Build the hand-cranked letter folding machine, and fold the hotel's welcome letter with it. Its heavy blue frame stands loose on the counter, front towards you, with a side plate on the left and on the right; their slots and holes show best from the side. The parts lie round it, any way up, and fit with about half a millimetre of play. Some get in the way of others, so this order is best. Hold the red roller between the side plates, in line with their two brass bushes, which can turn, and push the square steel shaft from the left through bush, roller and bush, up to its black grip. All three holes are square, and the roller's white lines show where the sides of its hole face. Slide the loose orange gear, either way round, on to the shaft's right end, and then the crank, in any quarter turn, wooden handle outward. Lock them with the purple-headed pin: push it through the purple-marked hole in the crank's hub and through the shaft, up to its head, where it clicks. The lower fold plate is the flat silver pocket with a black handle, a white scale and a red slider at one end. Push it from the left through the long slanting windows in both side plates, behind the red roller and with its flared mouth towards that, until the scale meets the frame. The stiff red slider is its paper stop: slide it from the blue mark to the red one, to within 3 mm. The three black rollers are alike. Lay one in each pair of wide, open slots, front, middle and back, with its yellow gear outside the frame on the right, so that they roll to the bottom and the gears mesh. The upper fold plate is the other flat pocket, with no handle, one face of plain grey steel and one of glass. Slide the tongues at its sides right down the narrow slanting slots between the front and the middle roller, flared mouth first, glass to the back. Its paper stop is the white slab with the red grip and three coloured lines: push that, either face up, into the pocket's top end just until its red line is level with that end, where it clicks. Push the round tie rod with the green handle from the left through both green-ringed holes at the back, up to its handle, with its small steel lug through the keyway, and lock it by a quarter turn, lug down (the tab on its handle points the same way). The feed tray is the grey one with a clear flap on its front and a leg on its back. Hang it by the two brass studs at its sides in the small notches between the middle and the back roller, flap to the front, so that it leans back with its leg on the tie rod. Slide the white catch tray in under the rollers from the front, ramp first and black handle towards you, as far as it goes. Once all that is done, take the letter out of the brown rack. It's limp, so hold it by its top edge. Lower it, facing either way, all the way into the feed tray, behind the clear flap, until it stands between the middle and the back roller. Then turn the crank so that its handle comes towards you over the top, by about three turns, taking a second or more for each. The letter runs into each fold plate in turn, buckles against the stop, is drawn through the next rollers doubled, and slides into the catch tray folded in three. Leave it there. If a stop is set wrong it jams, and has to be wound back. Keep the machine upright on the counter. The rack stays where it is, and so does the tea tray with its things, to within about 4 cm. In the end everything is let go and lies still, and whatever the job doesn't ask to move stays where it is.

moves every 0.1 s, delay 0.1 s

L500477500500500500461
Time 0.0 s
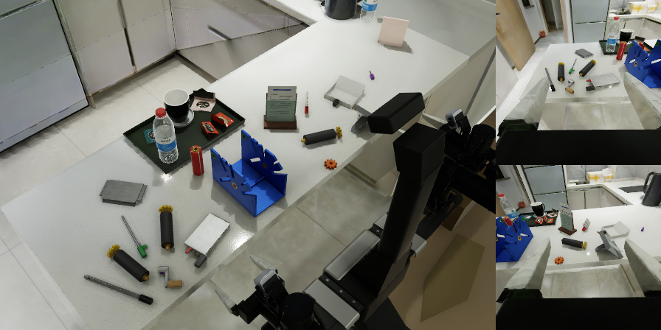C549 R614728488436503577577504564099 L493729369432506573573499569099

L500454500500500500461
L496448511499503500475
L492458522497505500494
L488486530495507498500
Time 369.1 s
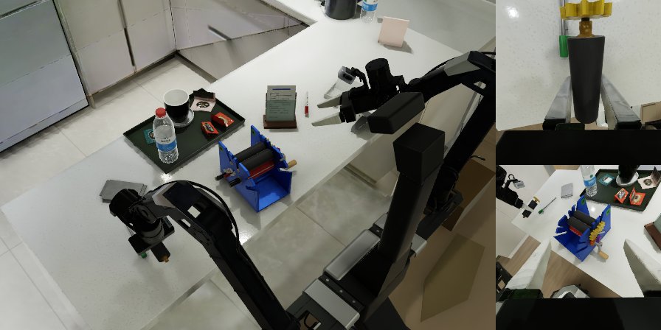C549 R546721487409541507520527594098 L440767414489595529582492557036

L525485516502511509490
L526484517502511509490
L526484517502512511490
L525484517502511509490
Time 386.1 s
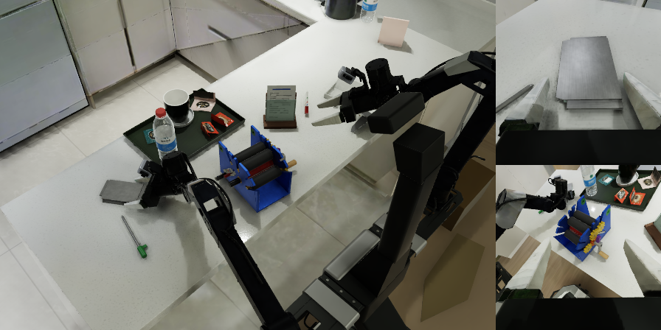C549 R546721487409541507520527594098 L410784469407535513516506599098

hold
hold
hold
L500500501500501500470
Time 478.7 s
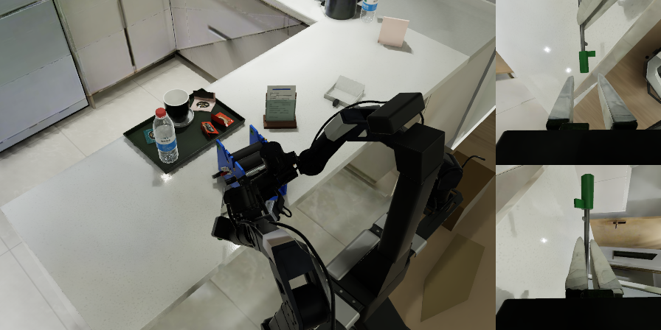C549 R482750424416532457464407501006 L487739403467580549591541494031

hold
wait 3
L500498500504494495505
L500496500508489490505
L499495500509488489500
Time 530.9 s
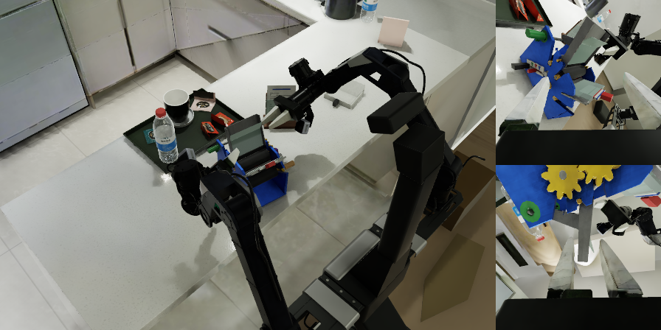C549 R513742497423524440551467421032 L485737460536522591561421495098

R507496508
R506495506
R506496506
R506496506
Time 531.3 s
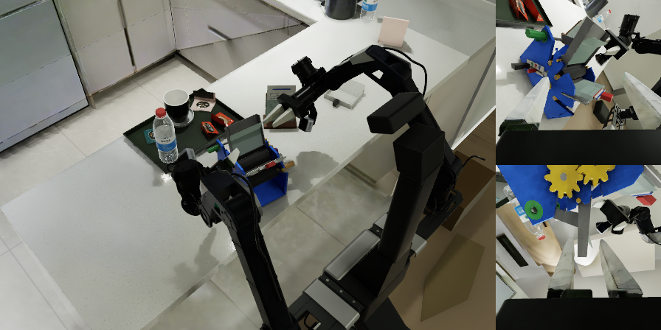C549 R515741499423524441551467421032 L485737460536522591561421495098

R504496505
R502497503
R500498501
R500498501
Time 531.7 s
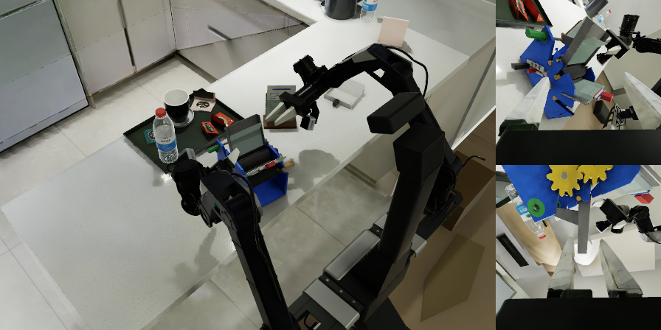C549 R516740500423524441551467421032 L485737460536522591561421495098

R500498501
R500498502
R500498501
hold
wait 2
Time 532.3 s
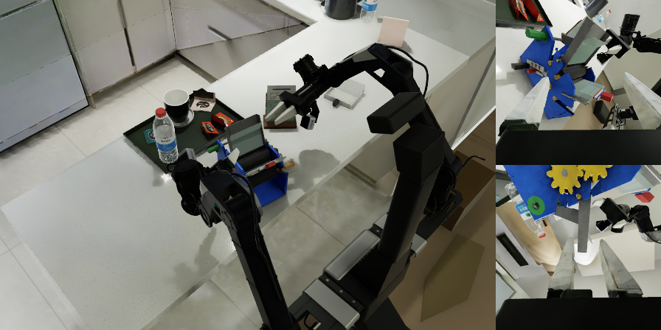C549 R516740501423524441551467420032 L485737460536522591561421495098

hold
R514501495504499497500
R529501490508497494500
R536499488508497491500
R537500492509497489500
R537503495510497488500
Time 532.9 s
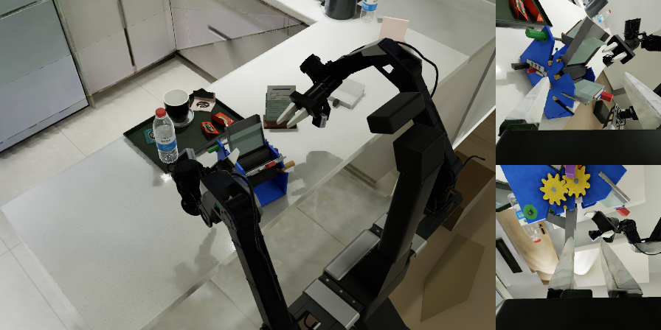C549 R529741497429540441553474419032 L485737460536522591561421495098

R525502498507498491500
R521503506508497491500
R523509513512496489500
R524511520513496488500
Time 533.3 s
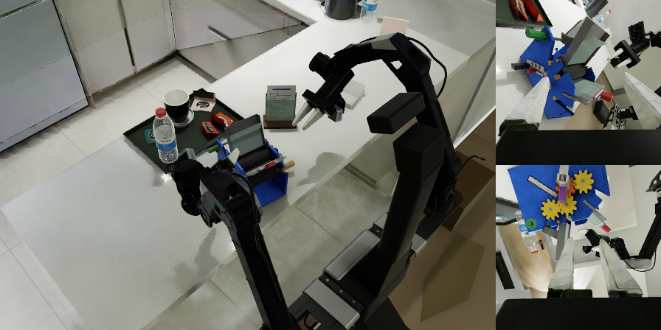C549 R539742498439558446554480418032 L485737460536522591561421495098

R522513523513496487500
R520514524513496487500
R520513524513495488500
R521513523513495488500
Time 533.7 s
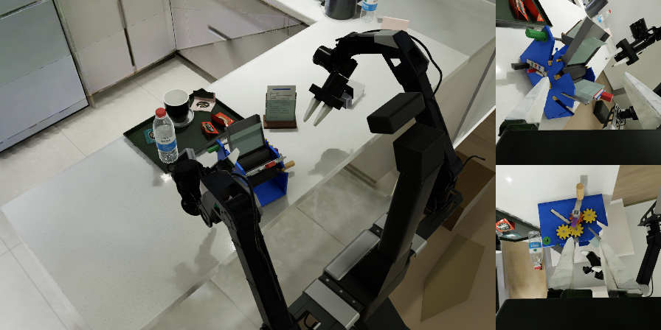C549 R547747506452575454556486418032 L485737460536522591561421495098

R521514523513496487500
R520514523513495487500
R520514523514495488500
R520514523514495488500
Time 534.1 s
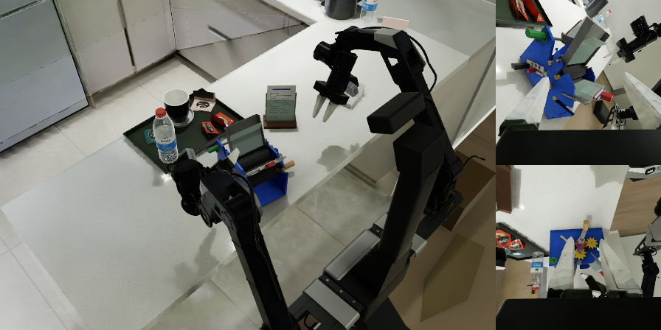C549 R557753517472592471560493421032 L485737460536522591561421495098

R521513523513495488500
R521514523513495488500
R522515522513495487500
R521514522514495487500
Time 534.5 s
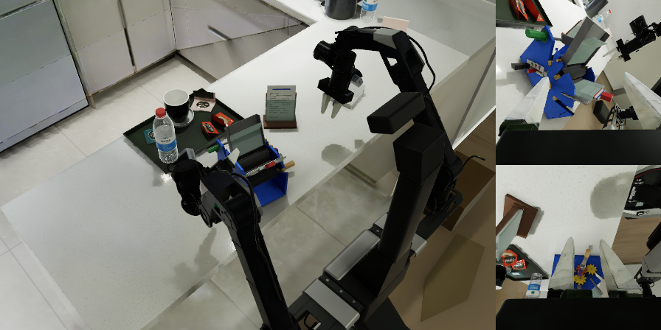C549 R566758527491599489565497424032 L485737460536522591561421495098

R520514522514495488500
R520514521513495488500
R521514521513495488500
R521513521514495488500
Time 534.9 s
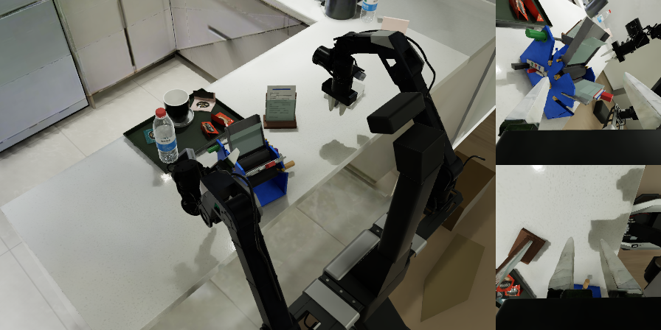C549 R575763537509599509570500429032 L485737460536522591561421495098

R521513521514495488500
R518513522513494488500
R515512524513495488500
R504510529513495488500
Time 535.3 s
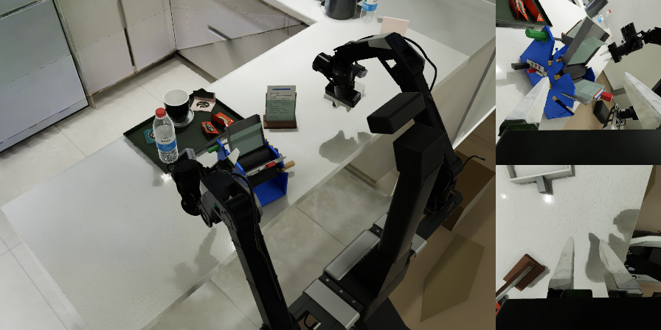C549 R582766545522593528575502434032 L485737460536522591561421495098

R495509530512495489500
R492508523508497493500
R488504518506498495500
R488501517505498496500
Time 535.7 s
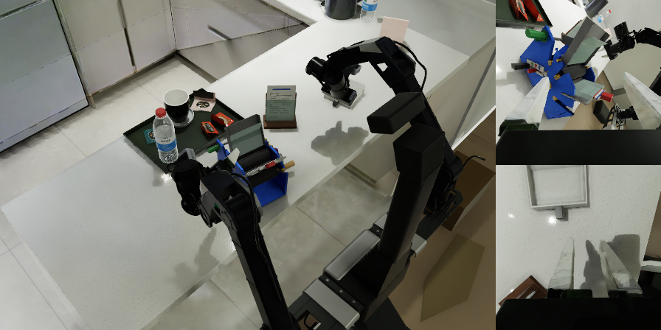C549 R582769556533585542578501438032 L485737460536522591561421495098

R488501515504497497500
R491502511503498496500
R493502508503499497500
R492502507502498498500
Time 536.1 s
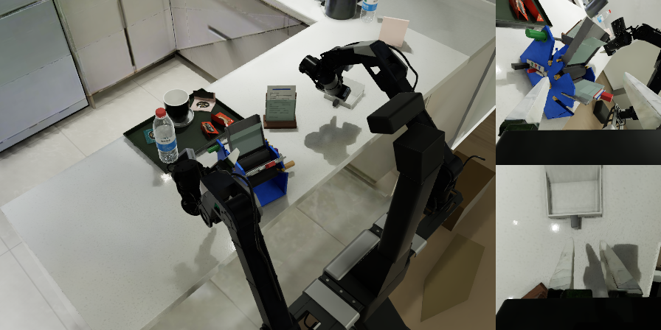C549 R578768562536580548580501439032 L485737460536522591561421495098

R494502506502498498500
R495502506502499498500
R494502505502499498500
R494502505502499497500
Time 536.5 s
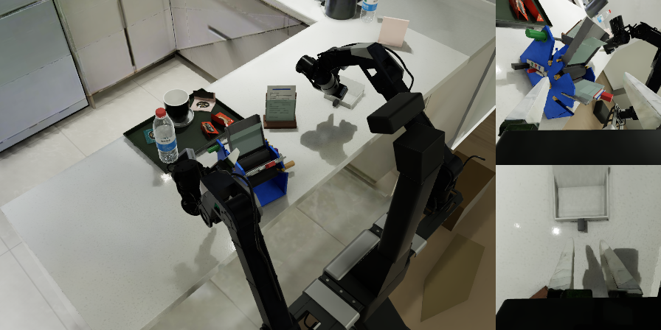C549 R577768565536578551580502440032 L485737460536522591561421495098

R496502502
R497503500
R499502499
hold
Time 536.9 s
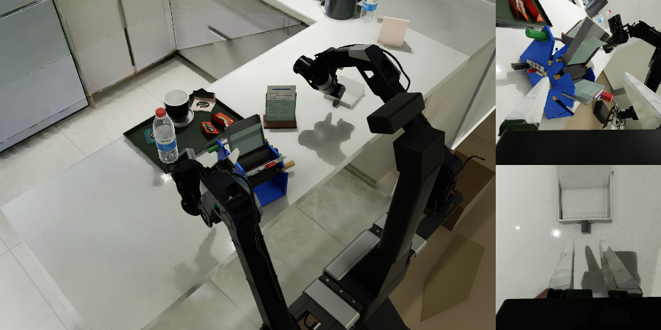C549 R576768566537577552580501441032 L485737460536522591561421495098

R499501499
R499501499
R499501499
hold
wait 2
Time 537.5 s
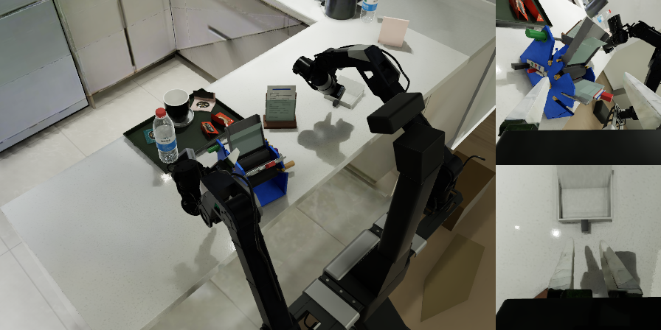C549 R576768566538576552581500441032 L485737460536522591561421495098

hold
R504514505
R507526510
R509530510
R511527510
R508520509
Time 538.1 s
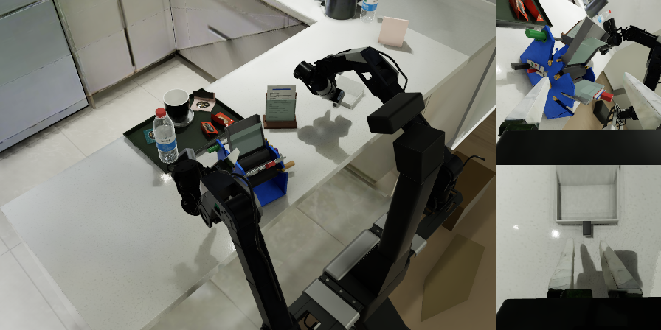C549 R578778569538576553581499442032 L485737460536522591561421495098

R506515507
R506512506
R505509504
R505507504
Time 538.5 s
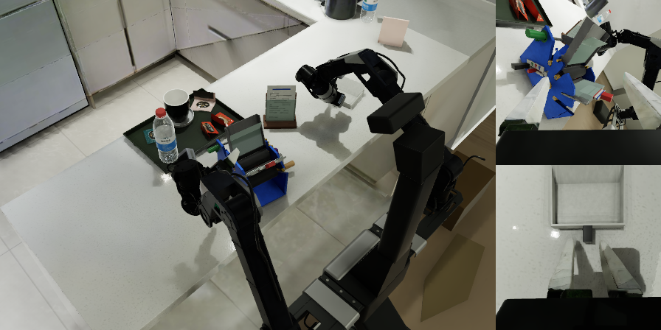C549 R579782571538576553581500442032 L485737460536522591561421495098

R504507505
R504507505
R505507505
R505507505
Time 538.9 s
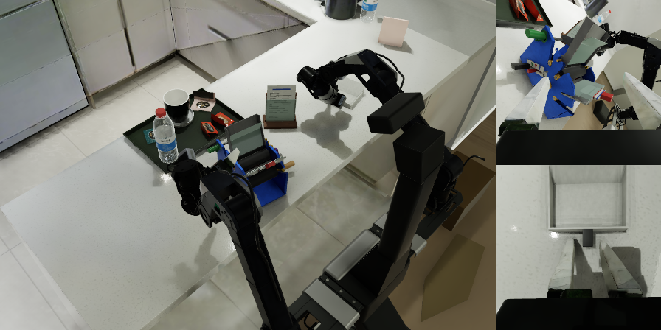C549 R580784572538576553581500442032 L485737460536522591561421495098

R504505504
R503503502
R502502501
hold
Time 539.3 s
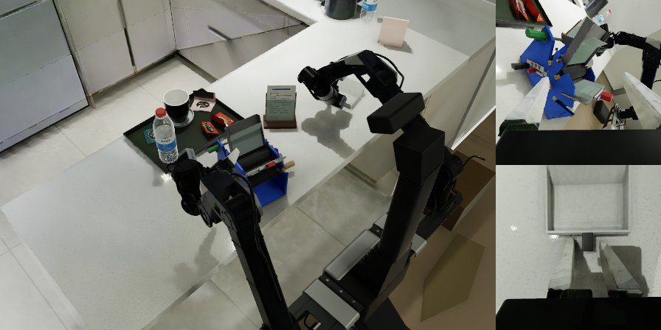C549 R581786573538576553581500442032 L485737460536522591561421495098

hold
hold
hold
hold
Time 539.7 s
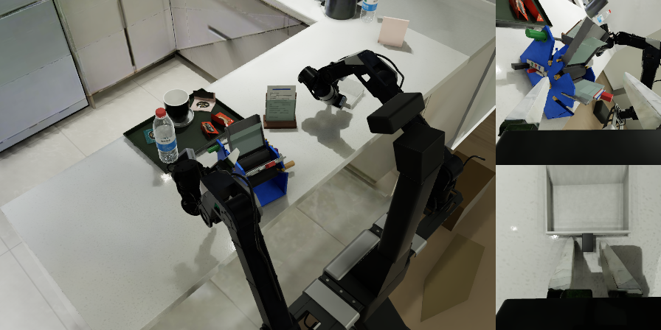C549 R581786573538576552581500441032 L485737460536522591561421495098

hold
hold
R500499500500500501467
R500500500500500501467
R500500500499500500483
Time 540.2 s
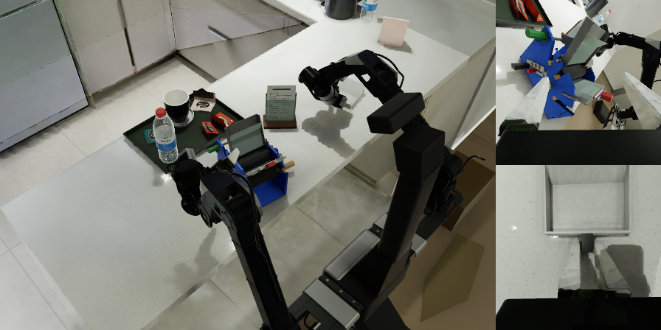C549 R581786573538577552581500442014 L485737460536522591561421495098

R500500500500500500487
R499499501500500500487
R500500500500500500487
hold
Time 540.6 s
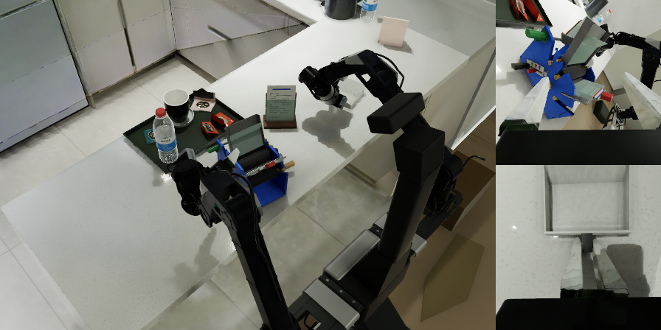C549 R581786573538577552581500441014 L485737460536522591561421495098

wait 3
R499477497
R499454494500499500490
R495454484500496501490
R489464476502493502490
R489480465499491501490
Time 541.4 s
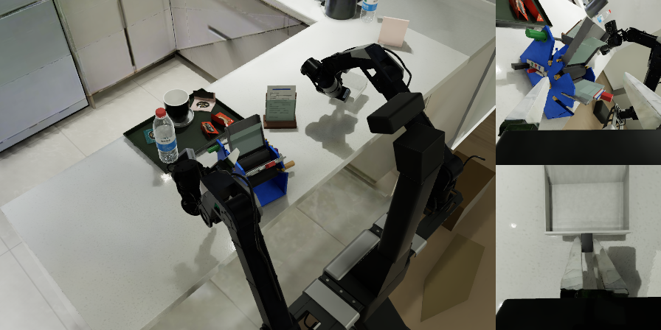C549 R581773568535578552583500444014 L485737460536522591561421495098

R494491474499494500490
R496493475499494499490
R494489471500493500490
R492486465499492501490
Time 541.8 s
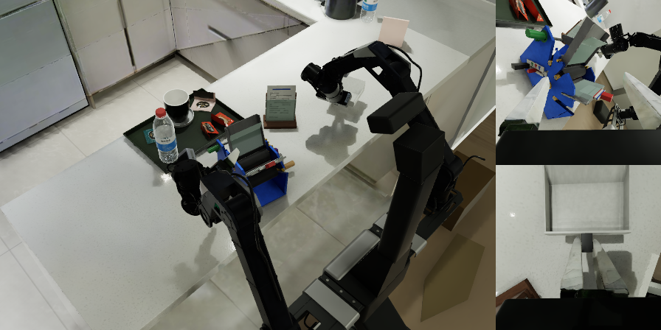C549 R579772558532579552587497451014 L485737460536522591561421495098

R492488475500493501490
R494489476500494500490
R494490471500493500490
R492488464499492501490
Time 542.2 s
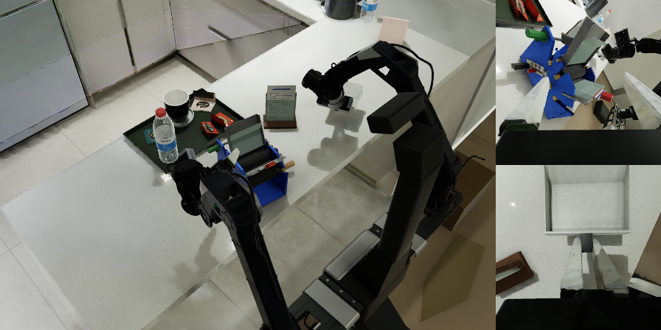C549 R577769547527580553591496460014 L485737460536522591561421495098

R492490474500494501490
R494489476500494501490
R494489471500493500490
R493487464499491501490
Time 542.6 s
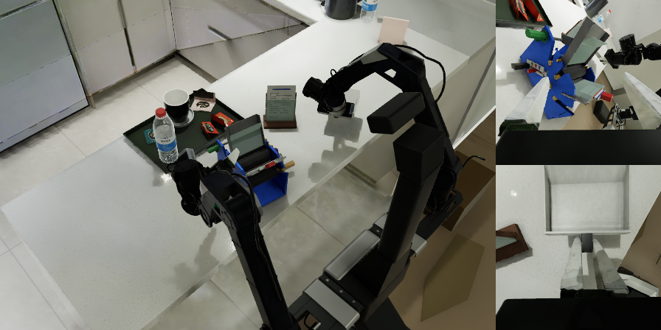C549 R574766533521582553595495469014 L485737460536522591561421495098

R493490474500493501490
R495491476500494500490
R495491471499493500490
R493488464499491500490
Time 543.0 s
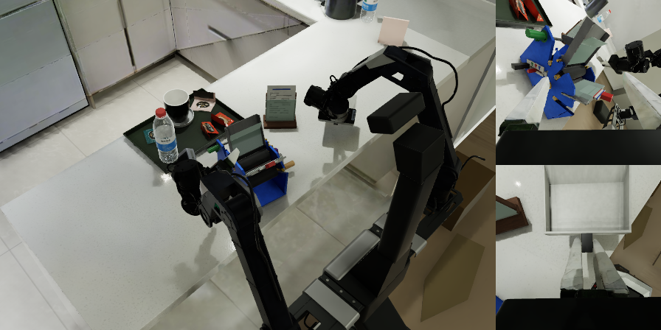C549 R572764524516583554597496477014 L485737460536522591561421495098

R494489474500494501490
R494490475500494501490
R494490470499493500490
R493489463498491500490
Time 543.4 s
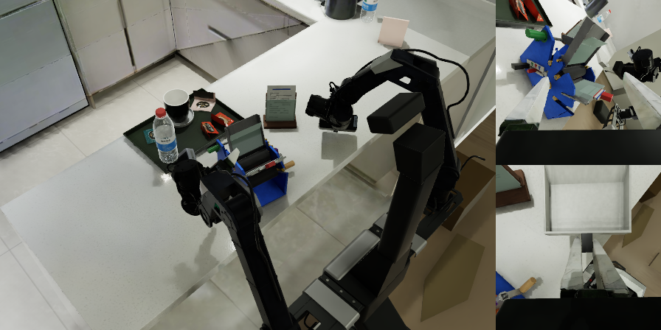C549 R570760511511584553599496487014 L485737460536522591561421495098

R494491475499493501490
R495491476500494501490
R495490470499493500490
R493489463499490500490
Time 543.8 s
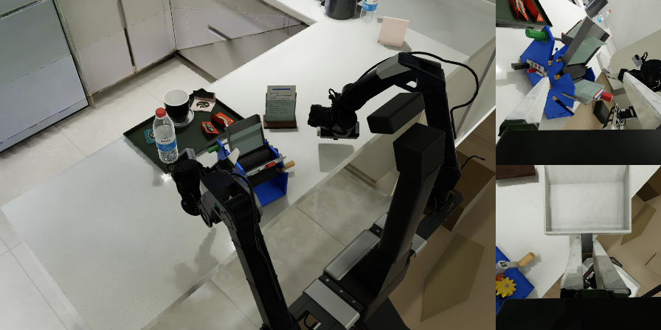C549 R568758501506585552600496495014 L485737460536522591561421495098

R493491475500493501490
R493490476500494501490
R493489470499493501490
R491488463498491501490
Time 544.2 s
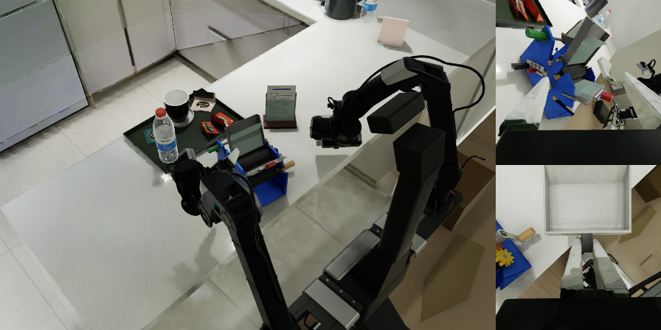C549 R566756490502586551600495504014 L485737460536522591561421495098

R493490475499494501490
R494491476499494501490
R493490470499493501490
R492489462499490501490
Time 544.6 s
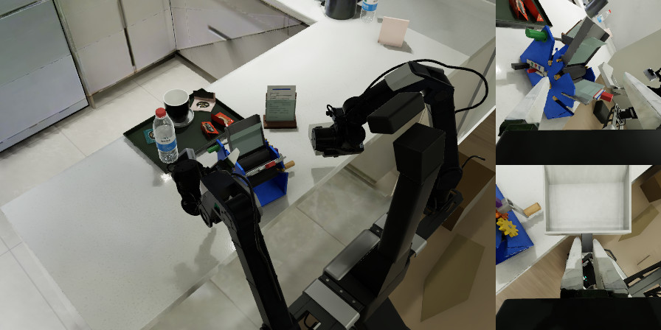C549 R564753478497588548599496513014 L485737460536522591561421495098

R493492474499493501490
R494492475499494500490
R493491471499493500490
R491490462499490501490
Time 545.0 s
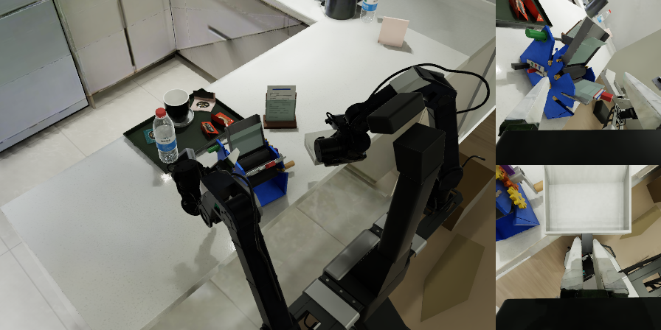C549 R561749465492589545597497523014 L485737460536522591561421495098

R494493473499493501490
R494493474499494500490
R494491470499493500490
R492489462499491501490
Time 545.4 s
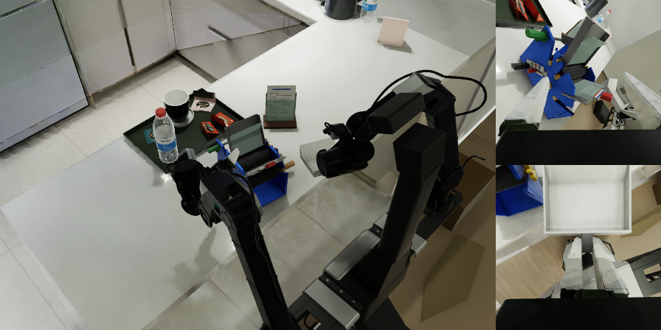C549 R559747455488590543595498531014 L485737460536522591561421495098

R494492474499494501490
R491497475499494501490
R488501471499493501490
R485503463499492501490
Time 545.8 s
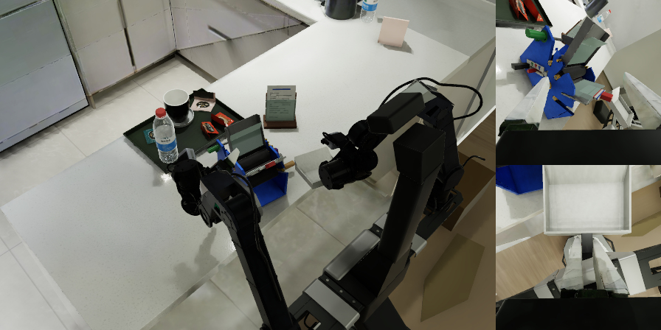C549 R555745443483590539591500541014 L485737460536522591561421495098

R491502476499495500490
R488512487
R482521493500499501490
R477527491
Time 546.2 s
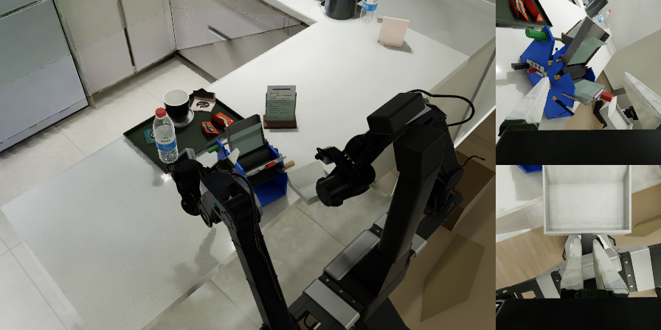C549 R552749435482591537589500545014 L485737460536522591561421495098

R484520494
R485520496
R480522496
R478526495
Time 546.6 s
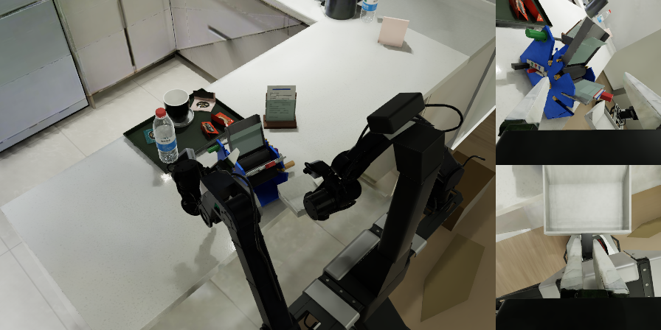C549 R545759432482591537589499546014 L485737460536522591561421495098

R484521497
R487517497
R486513497
R486512497
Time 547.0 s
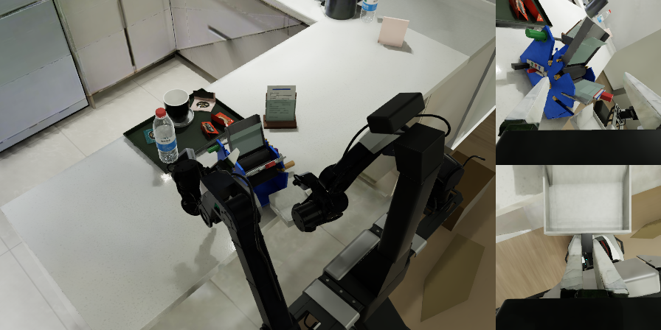C549 R540768431482591537589499545014 L485737460536522591561421495098

R489510498
R491508499
R492505499
R493504500
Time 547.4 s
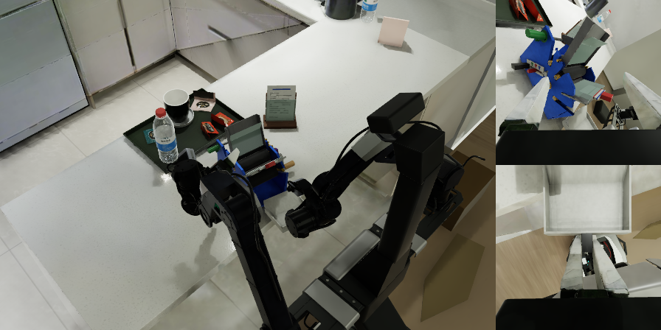C549 R537772430482591537589499545014 L485737460536522591561421495098

R493504500
R493504499
R493504499
R494502500
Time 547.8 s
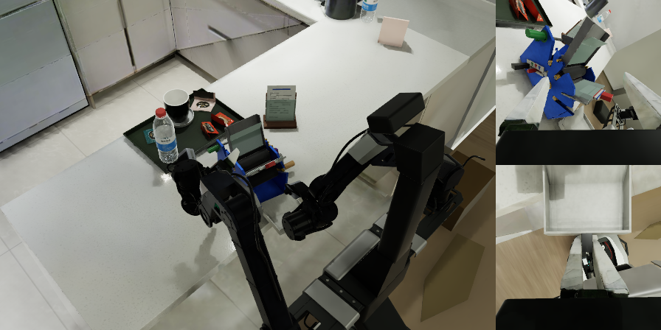C549 R535775429482591537589499545014 L485737460536522591561421495098

R496499500
R497498500
R497497500
R497497501
R498498501
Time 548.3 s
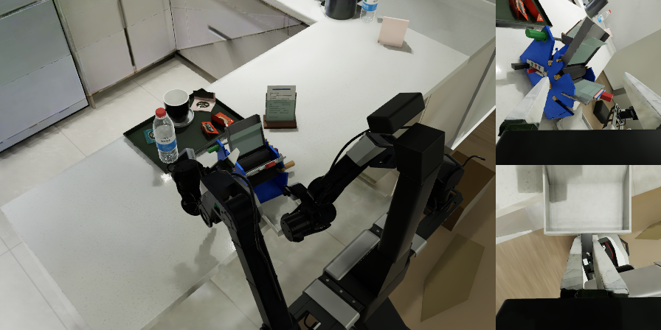C549 R534776429482591537589499545014 L485737460536522591561421495098

R499498500
hold
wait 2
R497500504
R495501507500499500490
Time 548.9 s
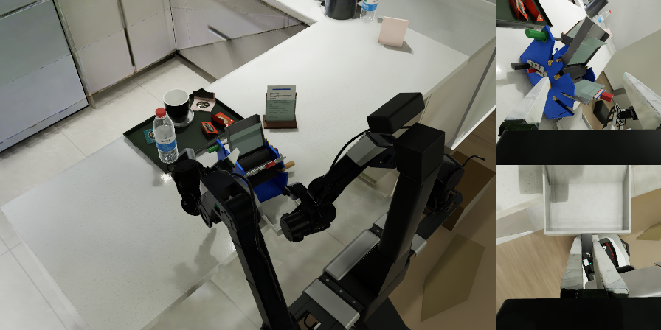C549 R534775429481591538589499546014 L485737460536522591561421495098

R494501509
R494501509
R496501506500499499490
R498501504500497499490
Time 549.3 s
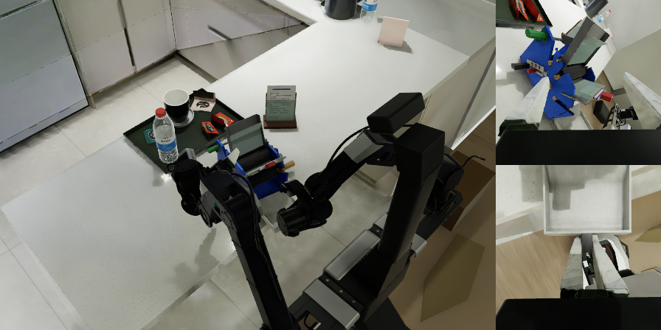C549 R532776432481591537588499547014 L485737460536522591561421495098

R501502505500495500490
R504501506499495500490
R503501509500496500490
R500502510501498501490
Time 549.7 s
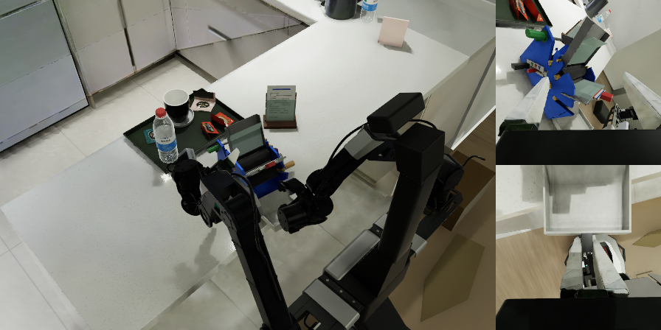C549 R532776435479591536585499553014 L485737460536522591561421495098

R497505511502499502490
R495506512503500502490
R492509515505500503490
R490512518507500504490
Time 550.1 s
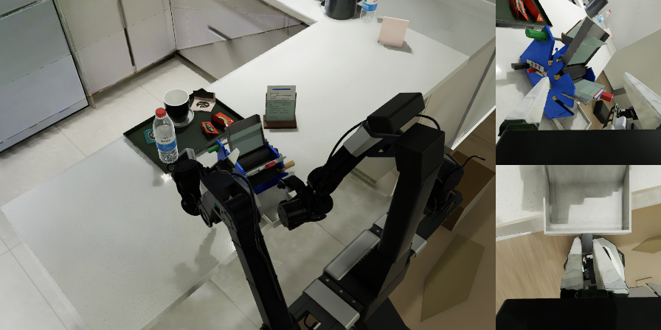C549 R530777439476589539584499554014 L485737460536522591561421495098

R489515518508500505490
R489515518508501504490
R494512511504500502490
R495510510503500502490
